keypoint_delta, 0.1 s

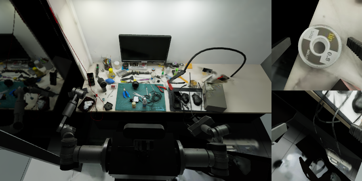R 432 1069 446, 1 82 57, 82 -34 47, 92. L -532 1173 781, -16 86 49, 95 0 31, 85. Camera 1200, -1 82 57, 100 1 0

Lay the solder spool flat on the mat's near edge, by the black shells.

R500500500499500500499500500 L500500501461502485539501511
